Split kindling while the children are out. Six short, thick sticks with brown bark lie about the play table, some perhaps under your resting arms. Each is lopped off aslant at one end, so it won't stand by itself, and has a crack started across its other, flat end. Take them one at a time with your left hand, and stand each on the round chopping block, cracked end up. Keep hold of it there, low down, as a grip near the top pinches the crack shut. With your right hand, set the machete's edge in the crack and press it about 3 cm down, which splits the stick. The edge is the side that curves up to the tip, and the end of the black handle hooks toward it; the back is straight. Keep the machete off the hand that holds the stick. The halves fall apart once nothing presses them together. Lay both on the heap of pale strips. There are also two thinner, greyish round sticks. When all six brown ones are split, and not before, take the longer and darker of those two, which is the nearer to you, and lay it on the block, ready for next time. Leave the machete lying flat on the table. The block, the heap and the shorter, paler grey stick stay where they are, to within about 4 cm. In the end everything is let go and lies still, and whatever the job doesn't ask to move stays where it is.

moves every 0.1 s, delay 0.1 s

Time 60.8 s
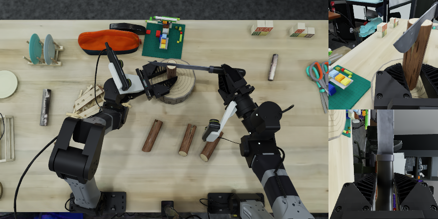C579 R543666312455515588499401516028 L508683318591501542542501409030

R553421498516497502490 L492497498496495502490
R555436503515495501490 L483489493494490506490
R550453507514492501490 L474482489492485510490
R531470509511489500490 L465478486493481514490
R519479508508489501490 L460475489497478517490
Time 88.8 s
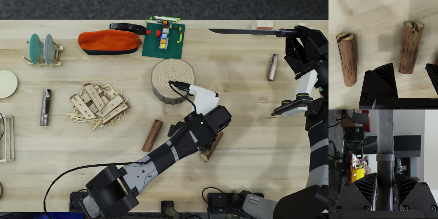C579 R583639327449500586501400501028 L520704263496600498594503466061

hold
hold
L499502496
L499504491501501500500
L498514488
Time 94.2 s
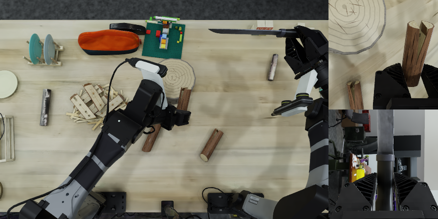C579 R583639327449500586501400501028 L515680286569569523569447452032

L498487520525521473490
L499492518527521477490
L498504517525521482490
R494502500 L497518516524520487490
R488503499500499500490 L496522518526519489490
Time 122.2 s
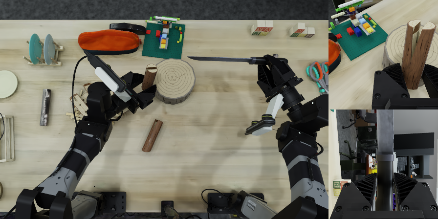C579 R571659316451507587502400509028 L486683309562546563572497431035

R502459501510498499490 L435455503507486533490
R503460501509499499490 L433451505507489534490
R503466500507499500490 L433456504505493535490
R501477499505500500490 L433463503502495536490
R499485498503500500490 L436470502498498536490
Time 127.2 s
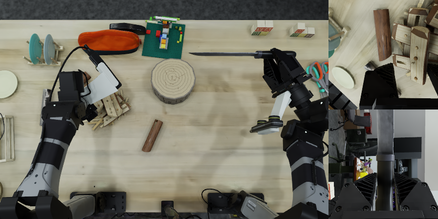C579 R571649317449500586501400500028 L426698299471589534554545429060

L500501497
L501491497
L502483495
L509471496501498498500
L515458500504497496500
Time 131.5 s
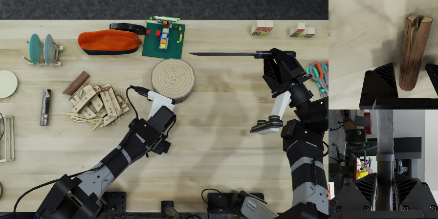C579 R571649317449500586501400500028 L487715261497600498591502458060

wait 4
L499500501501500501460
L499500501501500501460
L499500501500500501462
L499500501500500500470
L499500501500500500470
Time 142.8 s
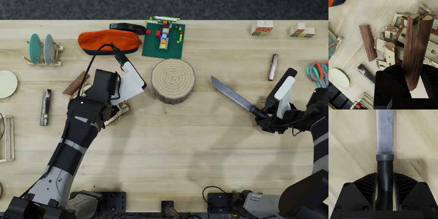C579 R586705285461587530562501579028 L445691296470590533554544428031

hold
hold
hold
R500504500 L500504500
R500508500 L500507500
R500516500 L500514499
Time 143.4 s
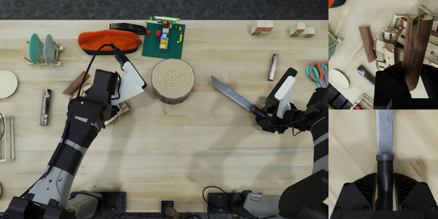C579 R586705286462587530562500579028 L446692297471590533554544429031

R498524497 L500518498
R495529492496500502490 L499518498
R492532486494500504490 L499516497
R491529486493500505490 L499512498
R491525486493500505490 L499509498
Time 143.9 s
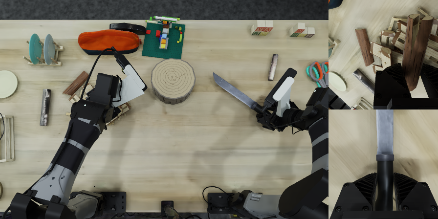C579 R588707289465587535562493579028 L446697297471589534555545429031

R492522487493500504528 L500507499497499501530
R492521487493500504528 L500506500498499501530
R492521487493500504522 L499506500498499501524
R493521487493500504500 L499506500
R494519488493500503500 L499505500
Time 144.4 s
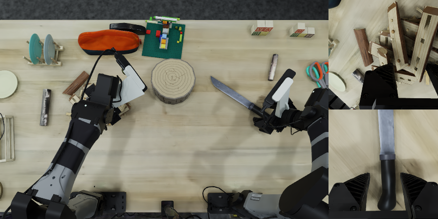C579 R587709288463586534562495579054 L446697296471590534554544429061

R496513492495500502500 L499503500
R499506495
R499502496 L499496500
R500498497 L500493500
R500491497 L501484499
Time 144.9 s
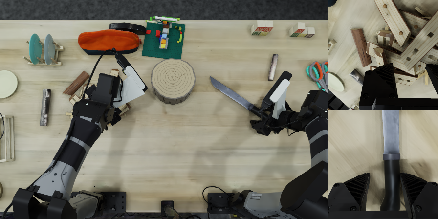C579 R586712286461587531562499579055 L445699296471590532555543428061

R501484499 L503475501
R504473500 L500466506501499499500
R510462505504500497500 L497459511500499497500
R516452506506500495500 L485463524497496493500
R521445504507500494500 L474473532492494490500
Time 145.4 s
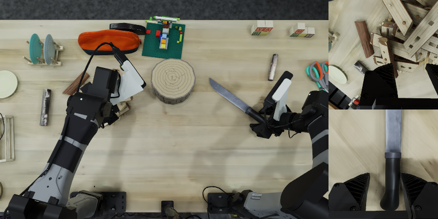C579 R584709282457587525562509578055 L444689295470592527556539427061

R524440502508499494500 L463492539487493487496
R526440500509498494500 L460504544486493484500
R525446499509498493500 L462518545488494481495
R522451499509497493500 L465527545491495480500
R516460501508497494500 L474532537494497483500
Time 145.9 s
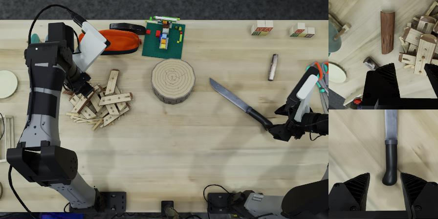C579 R591691279457587526563508577055 L424688312481598503573516434055

R514467502507497494500 L481535533497499485500
R509476503506498494500 L491527522499501489500
R507481504506498495500 L497520515501502491500
R505484504505499495500 L502508508501502494500
R505484504505499495500 L504500505502502496500
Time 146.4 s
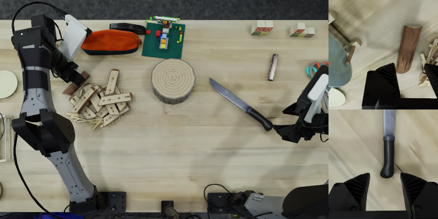C579 R594686278458587527562506578055 L414702321494600496578502438055

R505484504505499495500 L504498504502502497500
R505484504505499495500 L504499502501502497500
R504486503504499496500 L504499502501502497500
R503490501503499497500 L504499502501502497500
R502496500 L503499502501502497500
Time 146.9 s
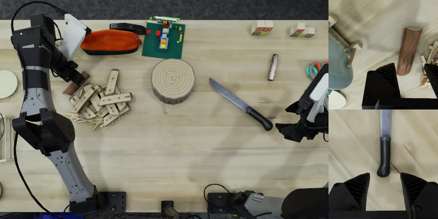C579 R595682280461587530562501579055 L415702322496600497578502437055

hold
hold
L499502499
L498502499
L499502498
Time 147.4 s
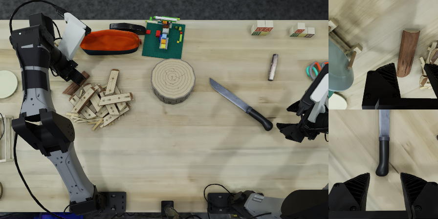C579 R595682280461587531561499579055 L415701323498600499577501436055

L500502499
L500502499
hold
hold
hold
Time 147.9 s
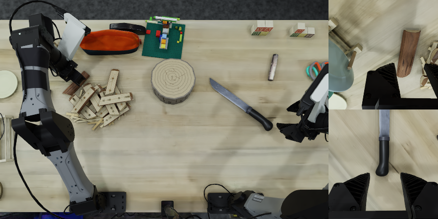C579 R595682279461587531561499579055 L415702323498600498577501436055

hold
L499502496498500499500
L497504493497501498500
L494508488496502495490
L492512485495503493490
L495519485495503494495
L499526487496503495500
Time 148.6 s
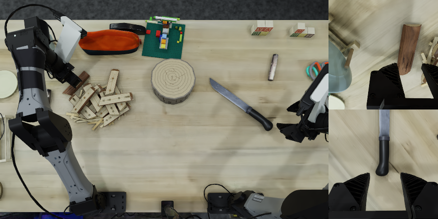C579 R595682279461587531561499579055 L413703320501600495576496436045

L503527492497503497500
L505522496499502498500
L503514499
L503511498
L503504499
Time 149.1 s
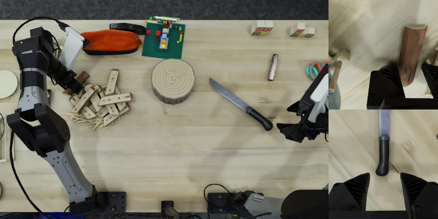C579 R595682279461587531561499579055 L412714317505599490575489435045

L503504499
L503504499
L503504499
L503504499501501499460
L503504499501501499460
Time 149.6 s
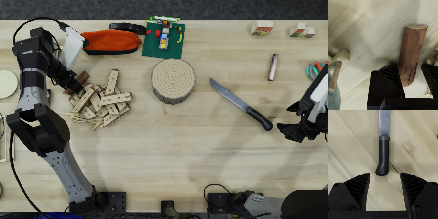C579 R595682279461587531561499579055 L412715317505599490575490435040

L504503497500501499467
L504503497499501499467
L504503497499501499467
L504500497
L503496497
L502487498
L502477499
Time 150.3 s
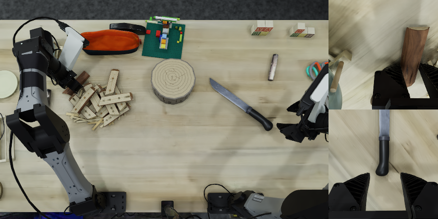C579 R595682279461587531561499579055 L412715316505599491575490434034

L501463503505503501490
L500455507511505503490
L505446499514511505490
L508433493517516507490
L512434485515524508490
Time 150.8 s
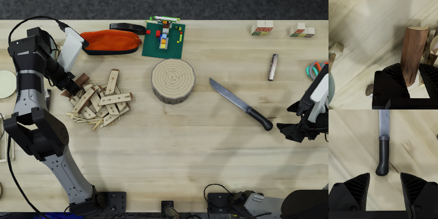C579 R595682279461587531561499579055 L414707313505599491571490430034

L517444479511531509490
L522464471503538508490
L523478467497541508490
L520486467494540507490
L518488467493538506490
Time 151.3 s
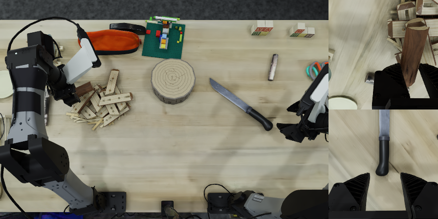C579 R595682279461587531561499579055 L423694302499600495538495408034

L512487475496529505490
L508485483498522504490
L503484492501514504490
L500484496503508504490
L500484498504505503490
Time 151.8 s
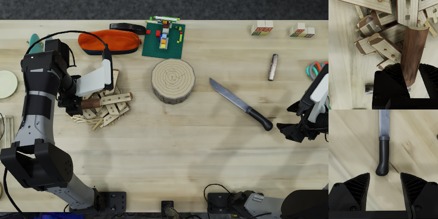C579 R595682279461587531561499579055 L428696294495599485509486401034

L500483499504503503490
L500483500505503503490
L500483500505502503490
L500486500504502503490
L500492500
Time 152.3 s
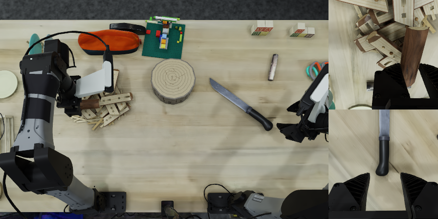C579 R595682279461587531561499579055 L428693293493599488507489401034

hold
hold
hold
hold
hold
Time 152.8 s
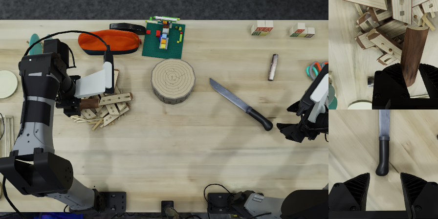C579 R595682279461587531561499579055 L428691293491599489506490401034

L503505502
L505509503
L507514503
L507519502
L505518501
L503515500
L501511501
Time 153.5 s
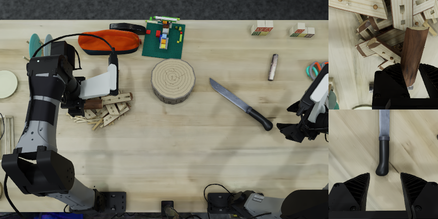C579 R595682279461587531561499579055 L430695293491599489504490401034

L501508501
L501507501499498499514
L501507501499498499513
L501507501499498499511
L501508501
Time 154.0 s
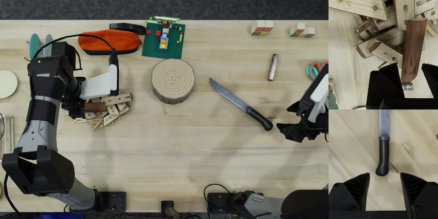C579 R595682279461587531561499579055 L430695293491599489504490401046

L501507501
L501507500
L501503500
L501500500
L501491500
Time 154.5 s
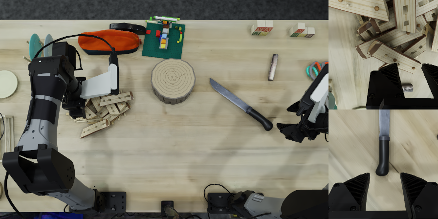C579 R595682279461587531561499579055 L430696294491599489506490401046

L500482502
L503477508503494499500
L506476515506489499500
L512482520507479499500
L517488523508471498500
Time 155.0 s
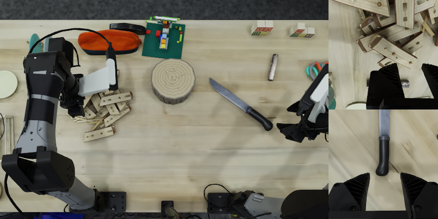C579 R595682279461587531561499579055 L431691295492599490512491401046

L521492526509464497500
L522493527510460497500
L523494530511457497500
L523496531510456497500
L523500530507455497500
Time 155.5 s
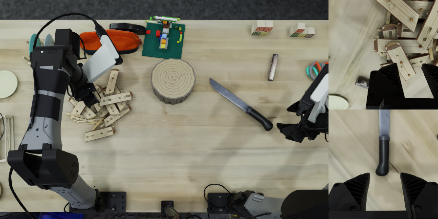C579 R595682279461587531561499579055 L438689304496600498553501415046

L522504530506454497500
L522508531505453497500
L522509531504453497500
L520508530503455497506
L518507528503458497506
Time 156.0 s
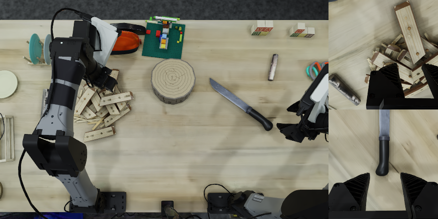C579 R595682279461587531561499579055 L446694314497600501589503455048

L513504522503467498500
L510501516503475499500
L506497512503484499500
L503495509503491500500
L501494508503496500500
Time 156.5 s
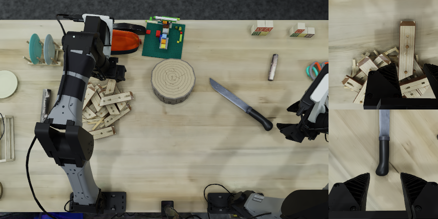C579 R595682279461587531561499579055 L450697319498600501599502489052

L500495507503498500500
L500495507
L500495507
L500495506
L500497504
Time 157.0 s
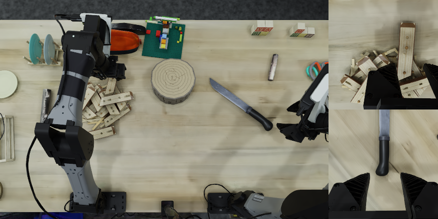C579 R595682279461587531561499579055 L450696320498600503600502492052

hold
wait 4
L500505501498501501500
L500509501496501501500
L500519499494501501500
L499527497492501501500
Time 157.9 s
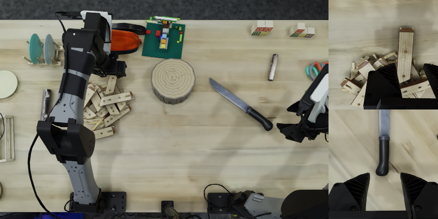C579 R595682279461587531561499579055 L450697322498600503600502492052

L499529497494501501500
L499528497496501501500
L499521496
L498518490496501501500
L498513490496501501500
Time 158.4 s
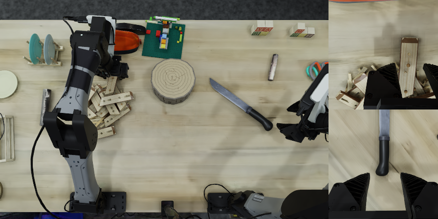C579 R595682279461587531561499579055 L450707324498600499600502492052

L498510490496501501500
L499507491497501500500
L498507491497501501500
L499506491497501501460
L499504492497501500460
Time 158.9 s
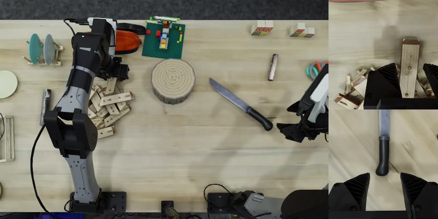C579 R595682279461587531561499579055 L450709323498600498600502491042

L499502494498501500470
L499502494498501500470
L499502494498501500470
L499498495
L499495495
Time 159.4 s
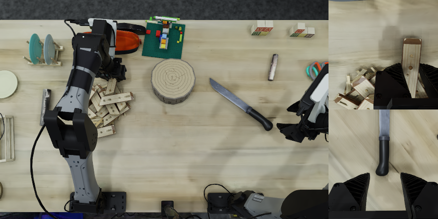C579 R595682279461587531561499579055 L450709322498600498600502491031

L499483495499501500490
L498472495500502500490
L496458497506507498490
L493448499511511497490
L485443485515517495490
L477441474519521493490
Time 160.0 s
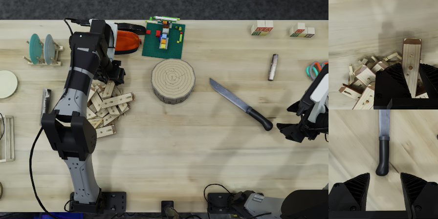C579 R595682279461587531561499579055 L450704317498600495598501483031

L469451463520524492490
L465464457519526493490
L468482454516527494490
L473493455515528494490
L479499463513524494490
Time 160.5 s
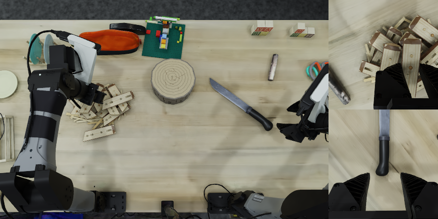C579 R595682279461587531561499579055 L437693300508599515590499457031

L483500470512521495490
L491496484511515496490
L496493492509510497490
L500489500508506497490
L500487503507503498490
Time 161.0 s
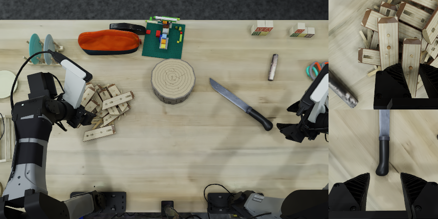C579 R595682279461587531561499579055 L431697288516597519580499440031

L499486505506501498490
L498486505506500498490
L498486505506499498490
L498486504505499498490
L499488504505499499490
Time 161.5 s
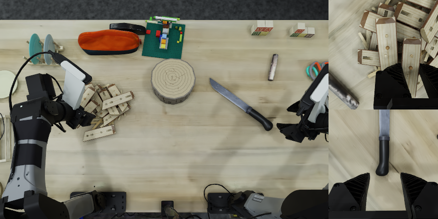C579 R595682279461587531561499579055 L431697288517596521579499438031

L500492504503500499490
L500495503
L499497503
L499497503
L498498503
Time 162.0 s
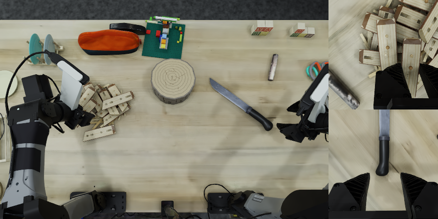C579 R595682279461587531561499579055 L432695289519595523579500439031

L499498502
hold
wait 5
L503502504500497500490
L507503508501495499490
L509506512502492499490
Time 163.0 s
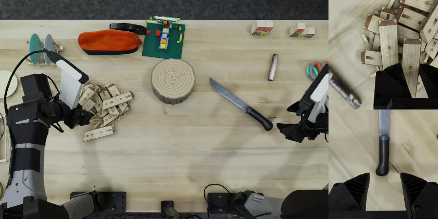C579 R595682279461587531561499579055 L431694290518595525579501439031

L513510513501491498490
L512515505499493498490
L508521497496495499490
L505523491494497499490
L505520492495498500490
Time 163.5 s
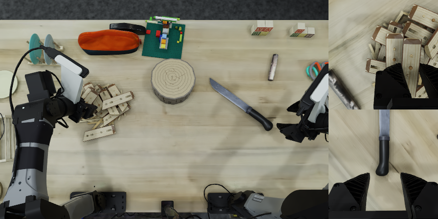C579 R595682279461587531561499579055 L433693296517593533584504445031

L504518493495499500490
L504517492495499500490
L504516492495500500514
L504516492495500500513
L504516492495500500511
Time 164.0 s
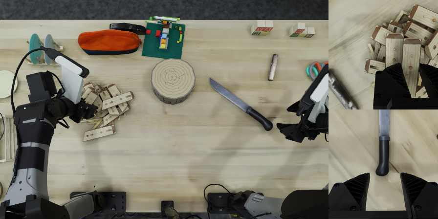C579 R595682279461587531561499579055 L433695295517593532584503446037

L503514494496500500500
L502510496497499500500
L501505498
L500498499
L499495499
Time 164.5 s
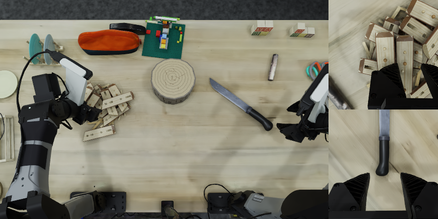C579 R595682279461587531561499579055 L434698294517594529584501446043

L499486499
L498478499
L499470499502506503500
L499466498504511506500
L501471487504521511500
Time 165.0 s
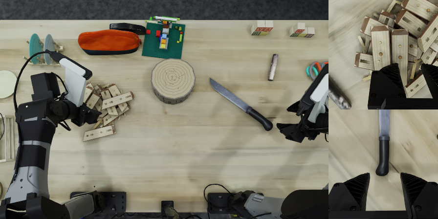C579 R595682279461587531561499579055 L435696290518596523584497445043

L504475480504530515500
L505483473504537518500
L505492468503541519500
L504509462501540519508
L504520459499538519508
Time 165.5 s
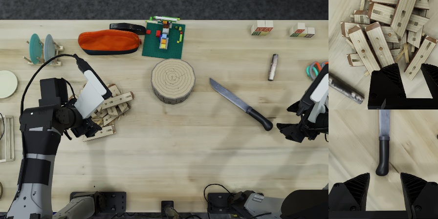C579 R595682279461587531561499579055 L438692281510598517561507421043

L501518469500530515505
L498511480501523511500
L496502493503514507500
L497497498503508504500
L498494501504505502500
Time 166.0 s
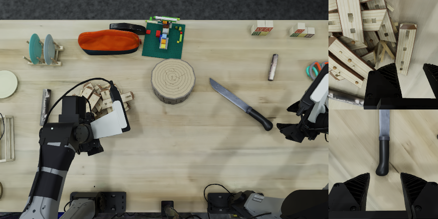C579 R595682279461587531561499579055 L441701268498600510527510404051

L499493502504503501500
L500493501504503501500
L500493501503502500500
L500495501503502500500
L500497501
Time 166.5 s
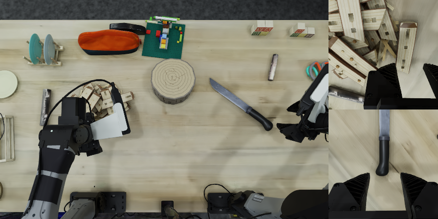C579 R595682279461587531561499579055 L441700268497599512524513404051

hold
hold
hold
hold
L501505500500500501500
L501509500501500502500
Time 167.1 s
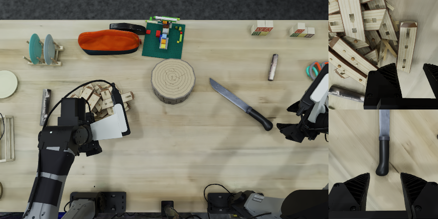C579 R595682279461587531561499579055 L441700269497599514523514404051

L501519500501499503495
L501525500502499504495
L500528500500498503500
L498528499499498502500
L497524500498498502500
